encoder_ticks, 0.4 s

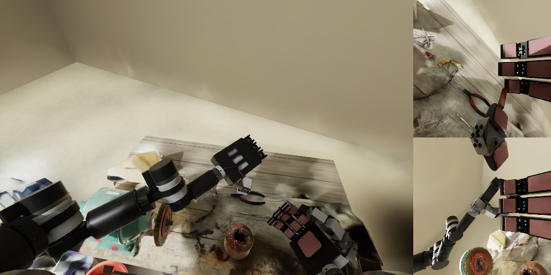R joints 72 -84 -122 -113 139 -48 -5, 385 -262 270, 91 -21 37, 41 67 -62, 37, tips -23 92 161, -33 128 157, -37 149 133, -35 169 108. L joints 29 102 155 64 4 -17 148, 550 -147 212, -14 -78 -61, -99 14 5, 35, tips -22 -98 158, -28 -142 157, -39 -151 125, -38 -170 99. Torso joints 125. Base. Camera 109 1 843, 71 0 -71, 0 -100 0
2863,1094,659,757,3632,1498,1988,37,-23,92,161,-33,128,157,-37,149,133,-35,169,108,2375,3203,3815,2781,2091,1856,3733,35,-22,-98,158,-28,-142,157,-39,-151,125,-38,-170,99,125,0,0,2048

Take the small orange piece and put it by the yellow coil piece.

2863,1094,659,757,3632,1498,1987,36,-22,92,160,-33,129,157,-37,150,133,-35,170,108,2356,3271,3814,2553,2078,1653,3851,33,-22,-98,158,-28,-142,157,-40,-150,124,-38,-169,98,125,0,0,2048
